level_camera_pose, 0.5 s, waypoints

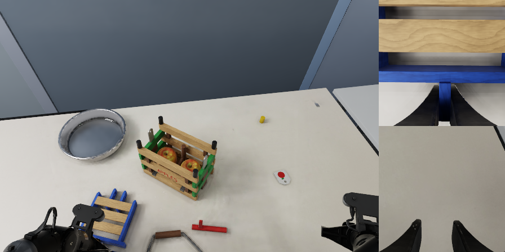R 400 606 186, 42 79 44, 90 -30 -32, 28. L -257 730 182, 5 97 22, 98 0 -22, 9. Camera 746, 0 76 65, 100 0 0
R600652297542579544590470468028 L436682295505597522598500478009

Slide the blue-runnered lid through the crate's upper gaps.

R600652296542580544590470468028 L447668299509598520592499461000
